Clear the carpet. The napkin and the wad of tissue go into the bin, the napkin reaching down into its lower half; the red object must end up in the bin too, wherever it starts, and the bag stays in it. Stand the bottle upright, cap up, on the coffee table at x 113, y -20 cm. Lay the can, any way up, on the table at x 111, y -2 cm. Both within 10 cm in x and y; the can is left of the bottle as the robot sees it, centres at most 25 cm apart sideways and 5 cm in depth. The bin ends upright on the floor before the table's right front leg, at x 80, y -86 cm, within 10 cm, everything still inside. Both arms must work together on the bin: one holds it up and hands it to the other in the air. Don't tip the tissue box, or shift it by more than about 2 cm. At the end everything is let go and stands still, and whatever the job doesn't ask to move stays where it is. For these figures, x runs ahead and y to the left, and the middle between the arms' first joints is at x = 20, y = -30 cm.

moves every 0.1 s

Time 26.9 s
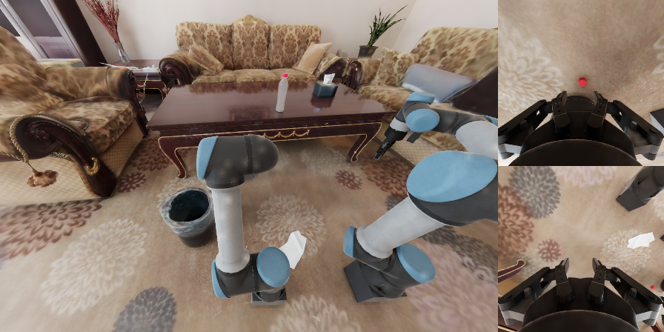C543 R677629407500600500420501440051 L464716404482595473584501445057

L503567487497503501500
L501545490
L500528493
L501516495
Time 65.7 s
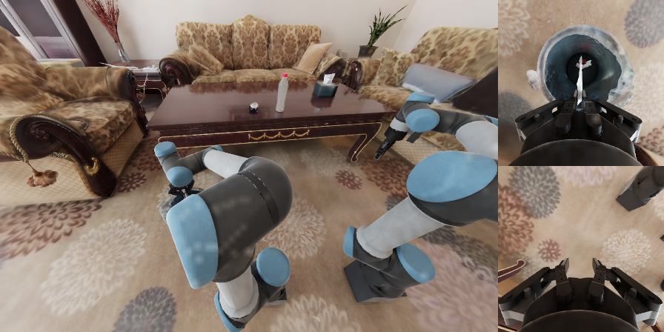C543 R677629407500600500420501440051 L425667368500600500419500441009

L501508499
L501505499
L501503499
hold
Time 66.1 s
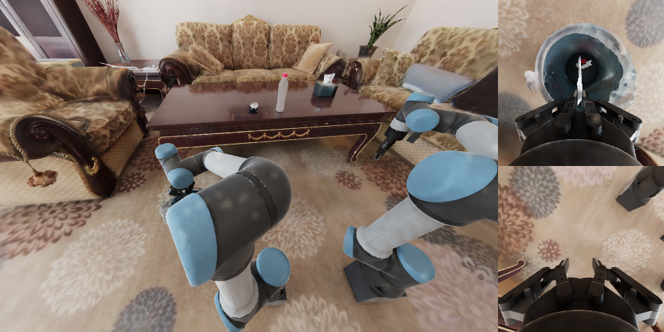C543 R677629407500600500420501440051 L425669368500600500419500441009

hold
hold
hold
hold
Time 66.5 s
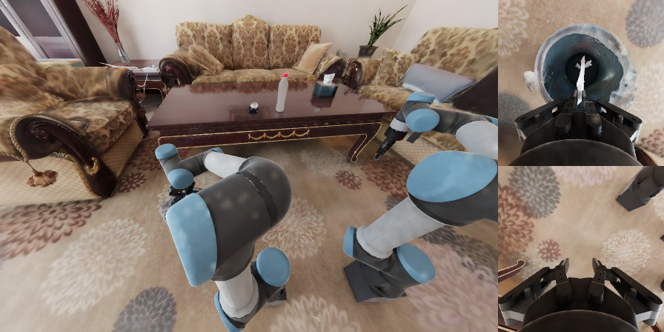C543 R677629407500600500420501440051 L426669367500600500419500441009

hold
hold
hold
hold
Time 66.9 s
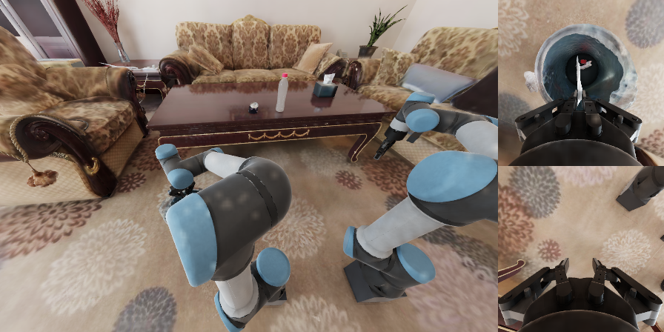C543 R677629407500600500420501440051 L426669367501600500419500441008

hold
hold
hold
hold
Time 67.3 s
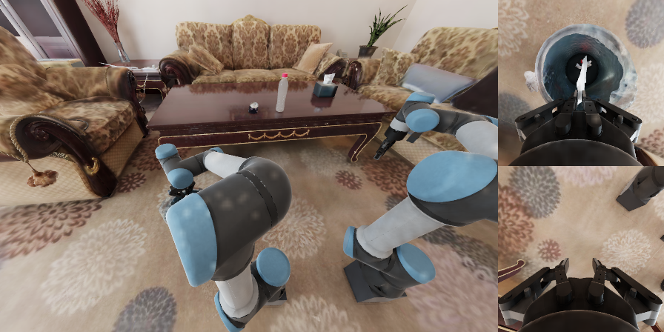C543 R677629407500600500420501440051 L426669367500600500419500441008

hold
hold
hold
hold
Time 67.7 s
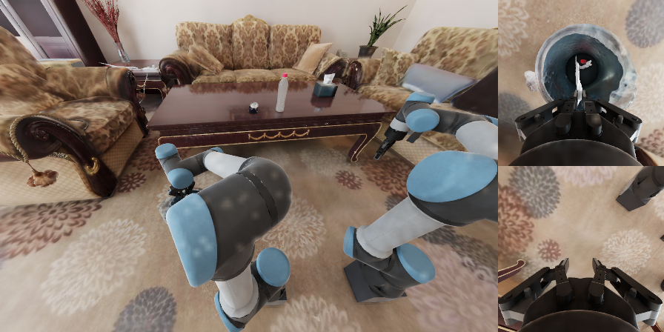C543 R677629407500600500420501440051 L426669367500600500419500441008

hold
hold
hold
hold
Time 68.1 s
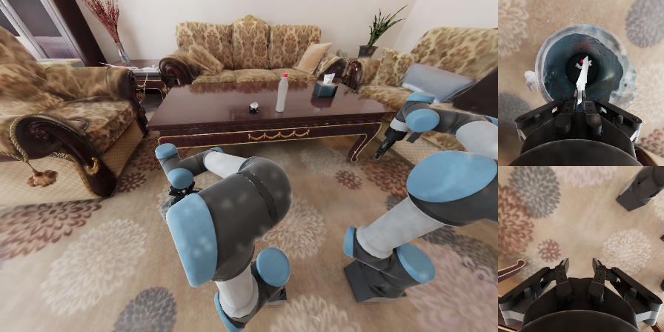C543 R677629407500600500420501440051 L426669367500600500419500441008

hold
hold
hold
hold
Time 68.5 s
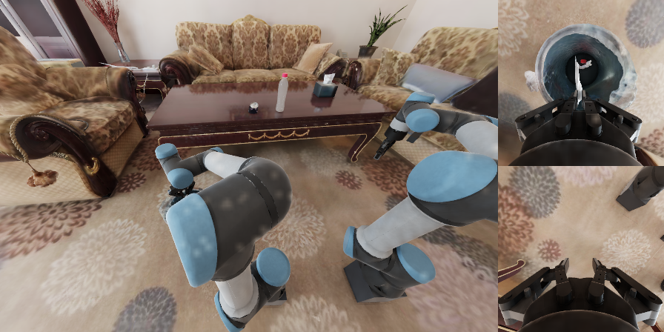C543 R677629407500600500420501440051 L426669367500600500419500441008

hold
hold
hold
hold
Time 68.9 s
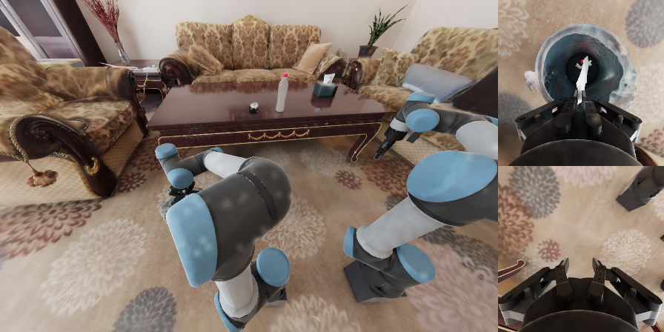C543 R677629407500600500420501440051 L426669367500600500419500441008

hold
hold
hold
hold
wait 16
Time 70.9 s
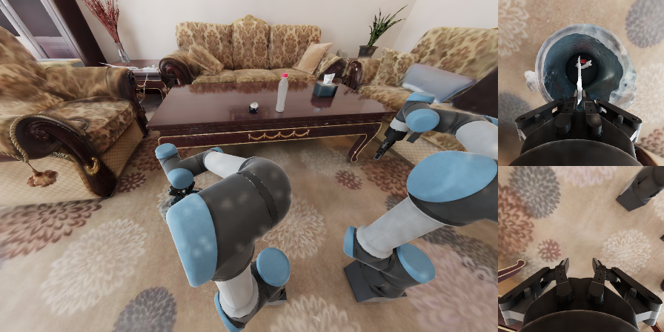C543 R677629407500600500420501440051 L426669367500600500419500441008

L500499500500500500535
L500499500500500500535
L500499500500500500535
L500499500500500500535
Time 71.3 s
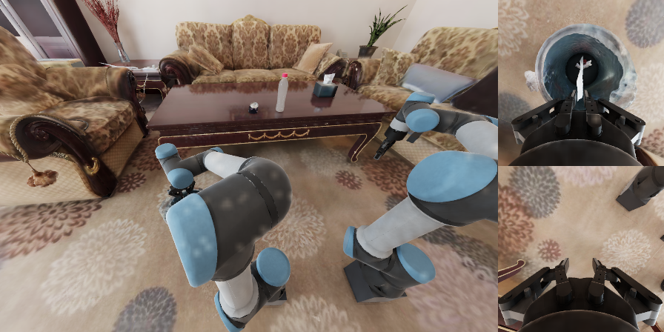C543 R677629407500600500420501440051 L426669367500600500419500441024

L500492499500499500525
L501484497500498500511
L504473486500489500500
L507464475500481500500
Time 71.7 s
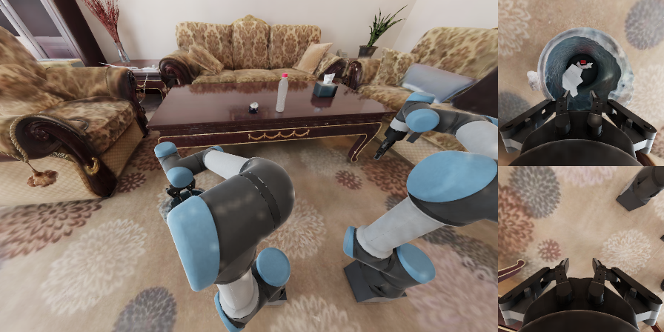C543 R677629407500600500420501440051 L426666366500600500421500439043

L509465458500468500500
L510468444500459500500
L508482434500451500506
L506495427500447500506
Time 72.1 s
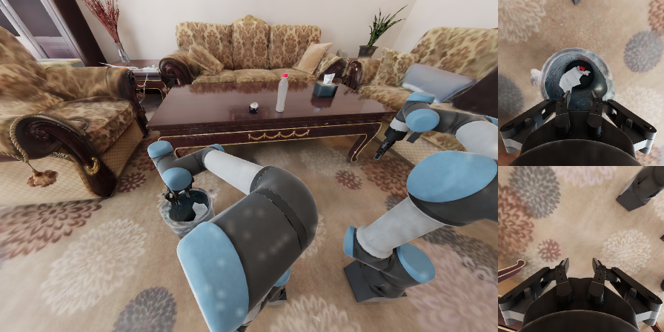C543 R677629407500600500420501440051 L428658357500600500439500421043

L502508429500448500508
L499517434500452500508
L497519446500461500500
L497519457500469500500
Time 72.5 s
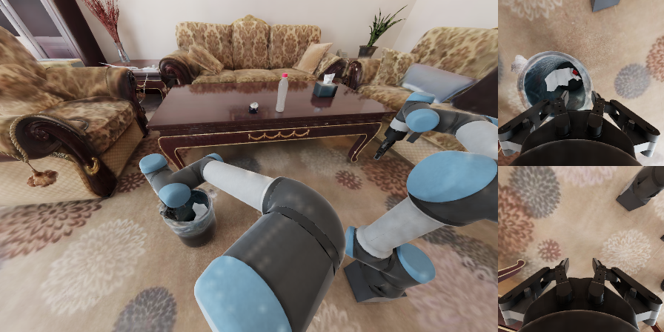C543 R677629407500600500420501440051 L428661339500600500480500402050

L498514472500479500500
L498509483500487500500
L499505491500493500500
L499503495500497500500
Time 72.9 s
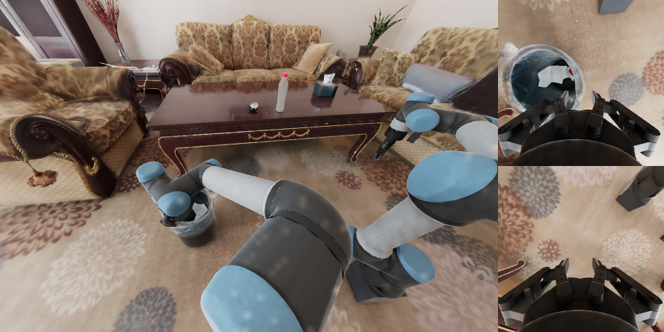C543 R677629407500600500420501440051 L428663334500600500493500400050

L500502497
L500501498
hold
hold
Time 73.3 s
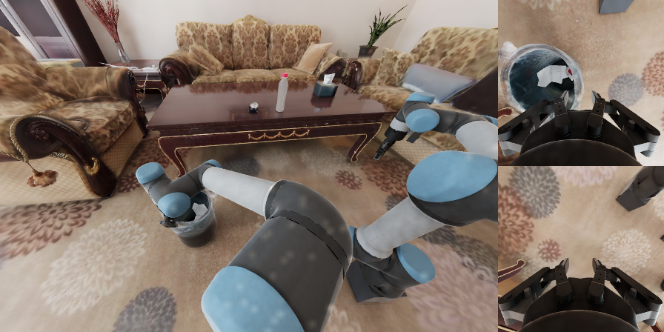C543 R677629407500600500420501440051 L428664333500600500494500400050

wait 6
L499511500
L499523500
L499539500
L499552500
L499551500
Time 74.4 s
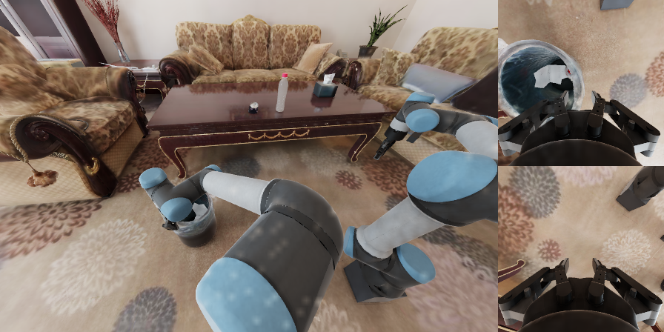C543 R677629407500600500420501440051 L428671333500600500494500400050

L500546499
L500533499
L500522499
L500513499
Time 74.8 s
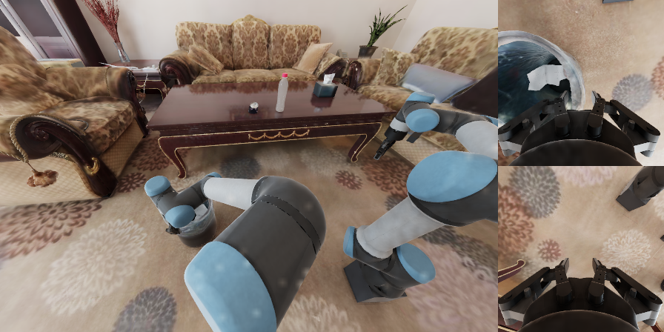C543 R677629407500600500420501440051 L428679333500600501494501400050

L500508499
L500505499499500500460
L501504499499500500460
L501503500499500500460
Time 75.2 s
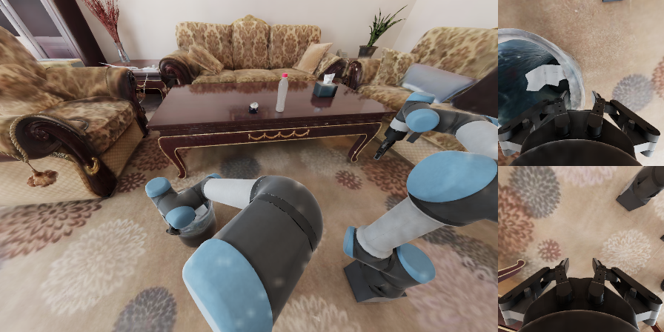C543 R677629407500600500420501440051 L428681333500600500494500400044

hold
L500501500500500500461
L500500501500500500476
L500499500500500500490
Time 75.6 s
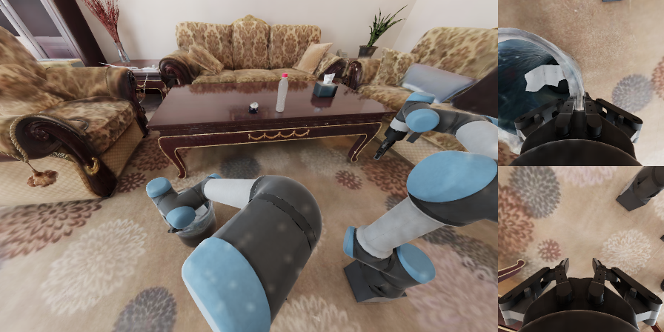C543 R677629407500600500420501440051 L428681333500600500494500400008

L500499500500500500490
L500499500500500500495
L500491500500500500495
L500483500500500500495
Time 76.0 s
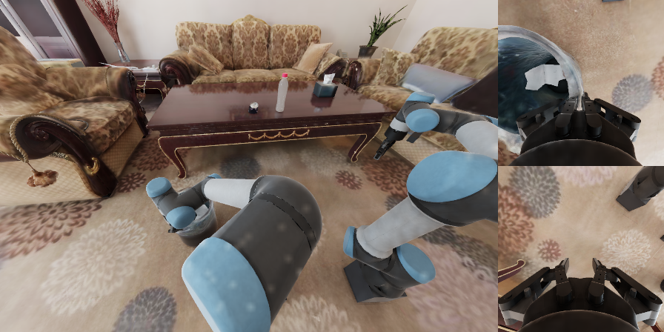C543 R677629407500600500420501440051 L428681333500600499494499400005

L502467501
L504452503
L514445507501503500495
L524442512501505500495
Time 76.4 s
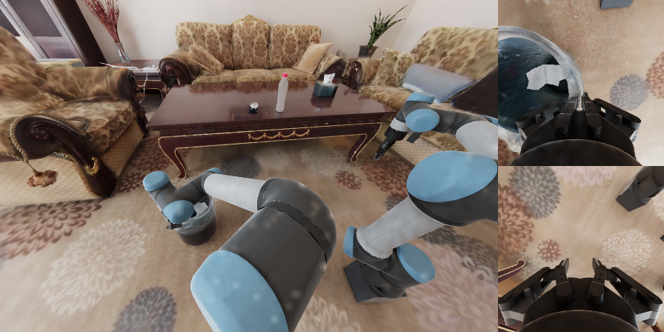C543 R677629407500600500420501440051 L429672333501600499494499400005

L543452519501509500495
L559462526501512501495
L578475533501516501495
L592485538501519501495
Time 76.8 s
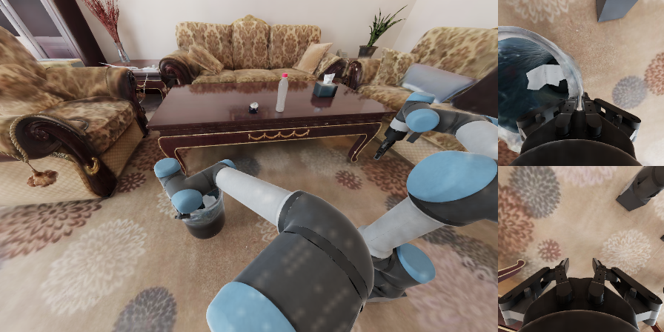C543 R677629407500600500420501440051 L442663340500600499484500401005

R491502501 L602492541501521500495
R483503503 L608496543500522500495
R463507505 L612498544500523500495
R446509508 L613499544500523500495
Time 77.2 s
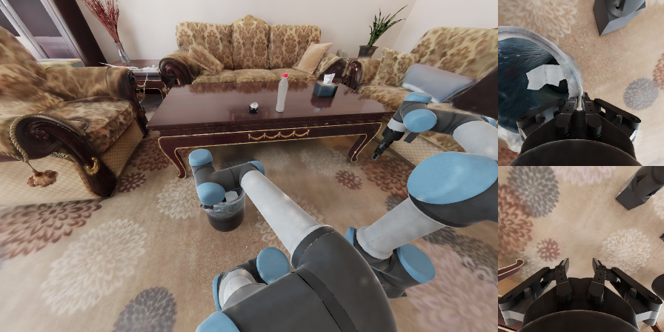C543 R673629408500600500420501440051 L467661351500600499467500406005

R425513510 L614499544500523500495
R409515512 L614499544500523500495
R398517514 L615499544501523500495
R392519514 L615499544501523500495
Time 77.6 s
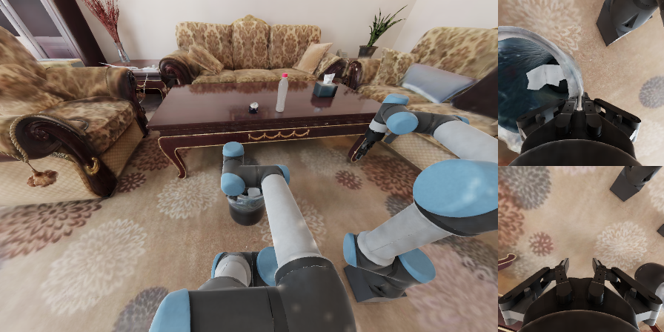C543 R653632411500600501420501440051 L495661362500600499449499414005

R389519514 L615499544501523500495
R388520514 L615499544501523500495
R387520514 L612498543500523500495
R387519515 L609498543500522500495
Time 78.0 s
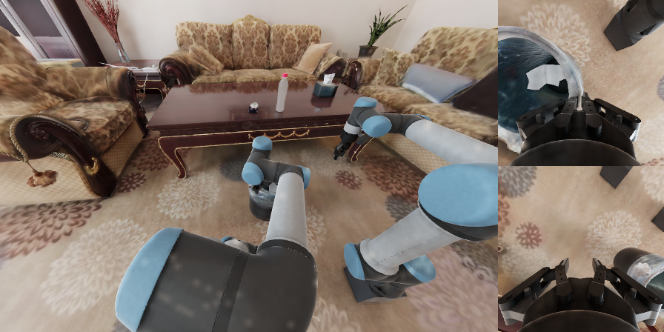C543 R629636414500600500420500440051 L518662372500600499435499424005

R395517514 L597498538501520500495
R402516513 L586498534501517499495
R421513511 L568498528501514499495
R437510509 L554498523501511499495
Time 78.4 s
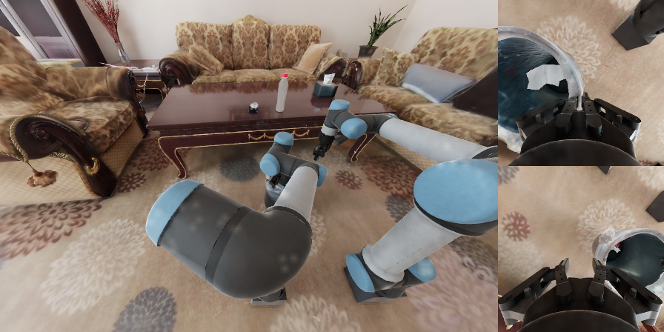C543 R603641417500600500420500440051 L542662382499600499423499436005

R458507506 L537498516501507499495
R475504504 L523498510501504499495
R486502503 L513497506
R493501502 L507497504
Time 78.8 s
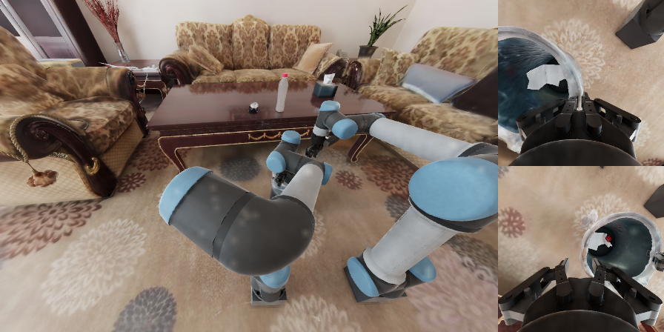C543 R595642418500600500420500440051 L549662384500600500420499440005

R497500502 L504497503
R498500501 L503497502
L502498502
L502498501
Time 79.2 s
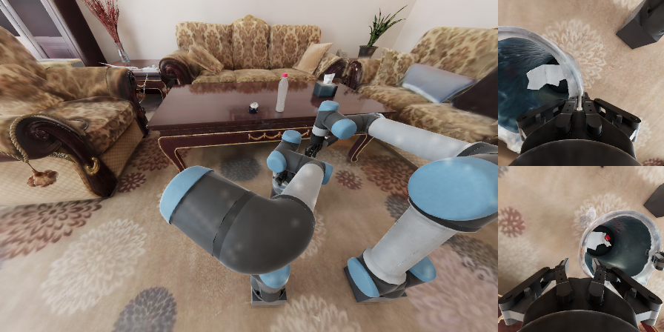C543 R594642418500600500420500440051 L549661385500600500420500440005

hold
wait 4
R501507500
R501515500
R501531500
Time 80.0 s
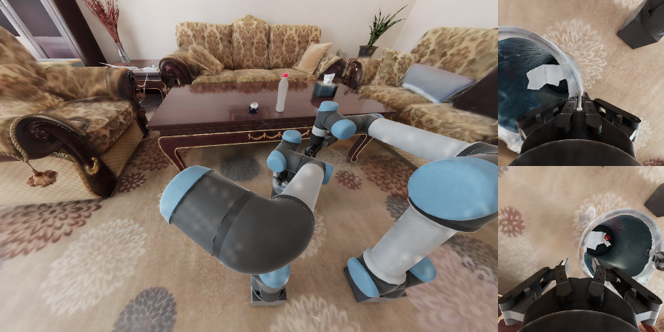C543 R594643418500600501420501440051 L550661385500600500420501440005

R501545500
R501551499
R501552499
R501545499
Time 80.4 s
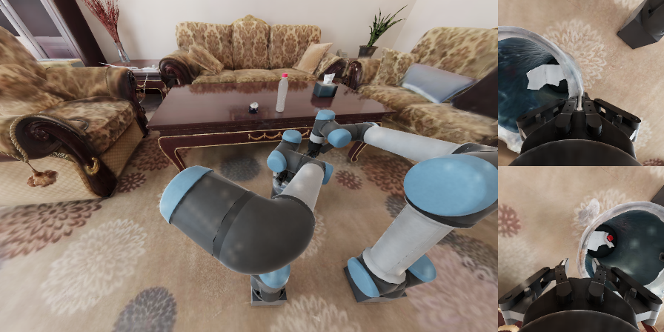C543 R594652419500600501420501440051 L550661385500600500420501440005

R501538499
R501527498
R501518498
R501511498499500500460
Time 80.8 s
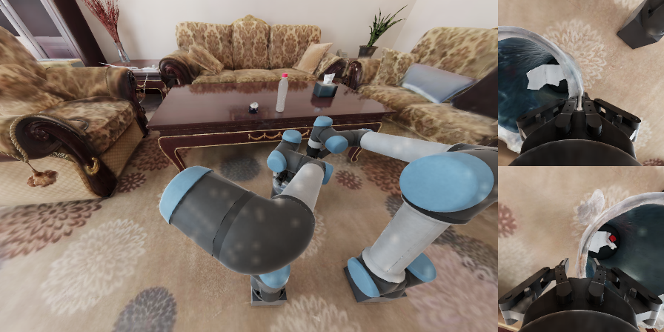C543 R594661419500600501420501440051 L550661385500600500420501440005

R501507498499500500460
R501504499499500500460
R501503499
R501502499499500500460
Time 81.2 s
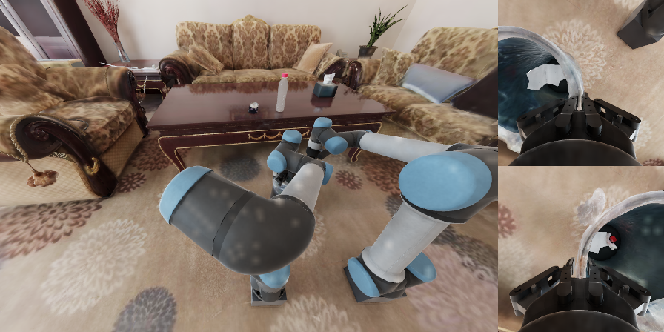C543 R594662418501600500420501440027 L550661385500600500420500440005

R500501500500500501473
R500500500500500501488
R500499500500500500489
R500499500500500500494
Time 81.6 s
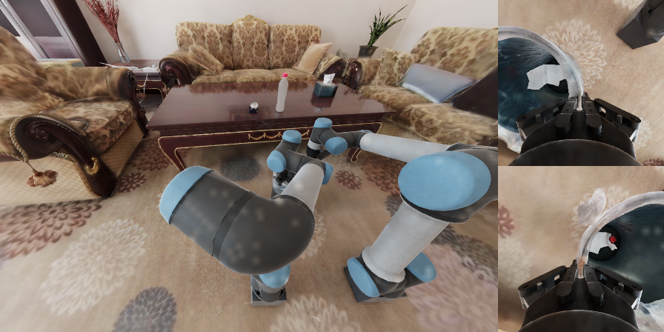C543 R594663418500600500420500440006 L550661385500600500420500440006

R500498500500500500495
R500498500500500500495
R500498501500500500495
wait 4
L500500501500500500540
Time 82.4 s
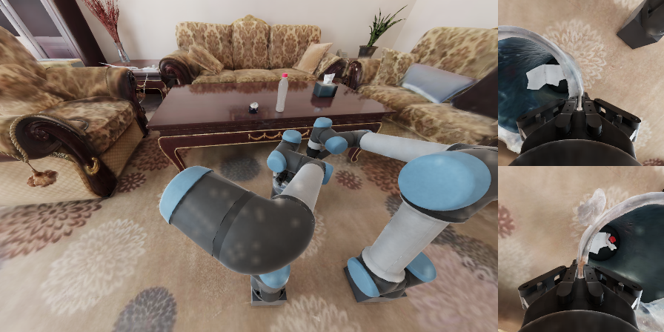C543 R594662418500600499420500440006 L550661385500600500420500440005

L500499501500500500540
L500499500500500500540
L500500500500500500540
L500490500500500500536
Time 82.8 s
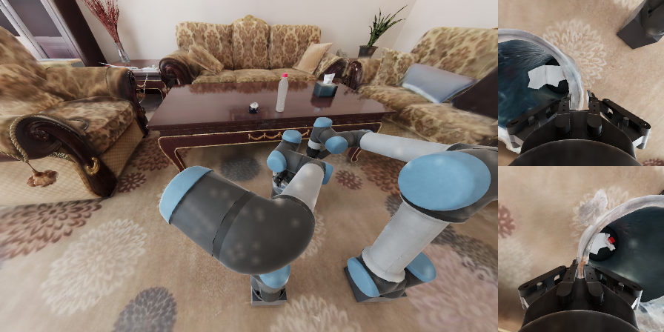C543 R594662418500600500420500440006 L550661385500600500420500440037

L500480500500500500521
L500458500500500500507
L500440500500500500506
L491435499
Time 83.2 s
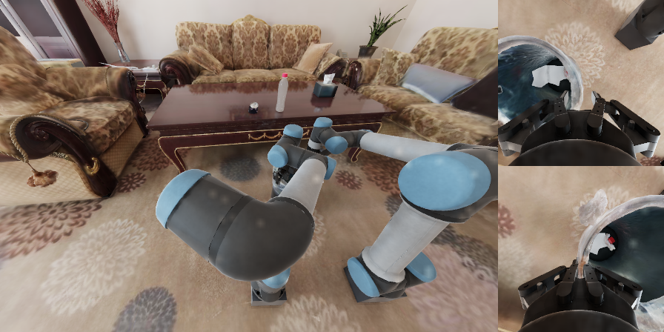C543 R594662418500600500420500440006 L550653385500600500420500440051

L482436497
R509501501 L459452493
R518501504 L438467489
R534501508 L416481484
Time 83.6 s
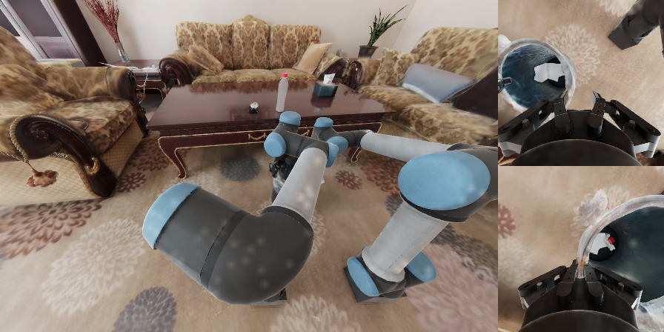C543 R596662419500600500420500440006 L541640384500600500420500440051

R547500511 L399490481
R567500516 L395495480
R583499520 L395498479
R598499524 L413500482
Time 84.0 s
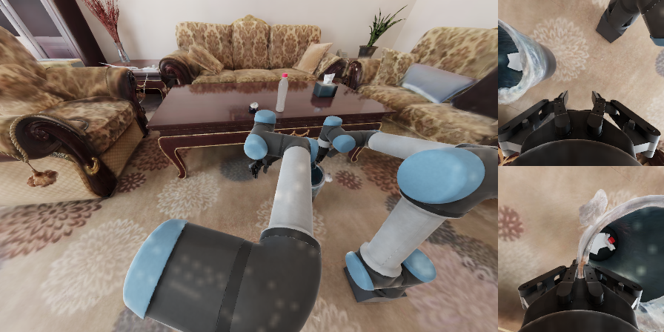C543 R610662423500600500420500440006 L517638379500600500420500440051

R608499526 L430501484
R614499528 L454501489
R618499529 L472501492
R619500529 L485502495
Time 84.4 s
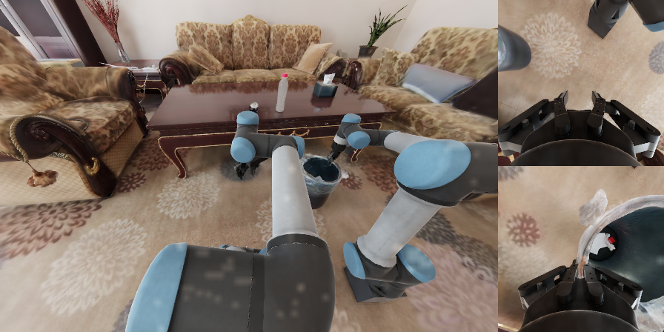C543 R637662431500600500420500440006 L504638377500600500420501440051

R620500530 L493501497
R621500530 L497501498
R621500530 L499501499
R621501530
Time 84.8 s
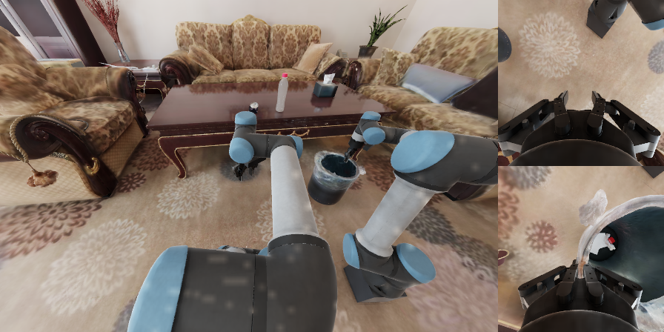C543 R666662439500600500420500440006 L502638376500600500420500440051

R621501530
R622501529
R622501529
R622501529
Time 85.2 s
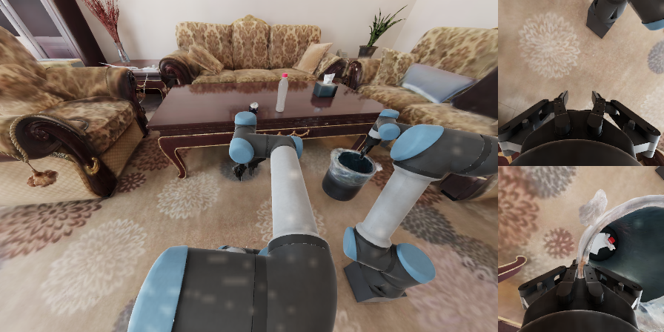C543 R695662447500600500420500440006 L502639376500600500420500440051

R621501530
R620501529
R618501529
R607508526
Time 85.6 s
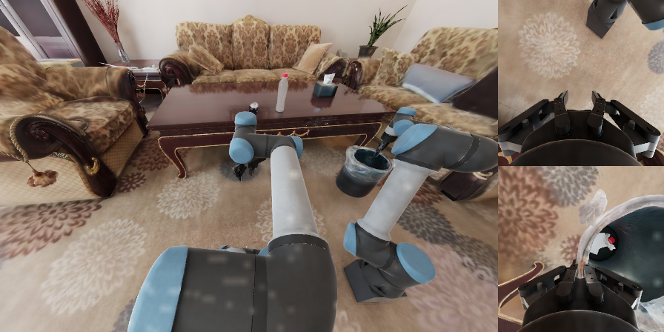C543 R723662455500600500420500440006 L502639376500600500420500440051

R596514523
R576529518
R560541513
R539547508
